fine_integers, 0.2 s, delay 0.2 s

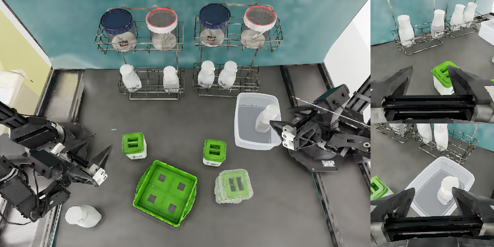R 19 -278 192, 69 47 -55, 57 -82 0, 62. L -42 247 164, 85 -48 -19, -49 -87 -2, 59. Camera -258 -1 701, 45 0 -89, -2 -100 -1
1873,-27824,19153,-24241,-7586,-13145,6236,-4209,24696,16378,21353,-5828,17620,5921

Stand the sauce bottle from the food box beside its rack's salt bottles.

2694,-28228,18123,-24301,-5843,-14973,6300,-9984,25871,16787,20642,-7396,16590,5894
